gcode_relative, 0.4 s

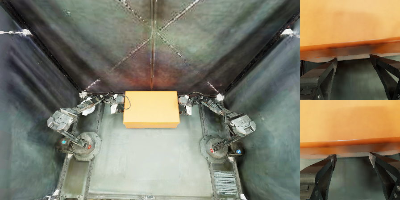R 282 -207 83, -1 67 -74, 100 2 1, 61. L 285 209 82, 1 -67 -74, -100 0 -1, 61. Camera -167 4 1136, 45 1 -90, 2 -100 1

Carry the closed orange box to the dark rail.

T1 G91 G1 X7.8 Y-20.5 Z-12.2 A-2.1 B0.1 C-1.7 S61.5
T2 G91 G1 X7.2 Y16.8 Z-8.2 A1.5 B-0.2 C1.5 S61.4
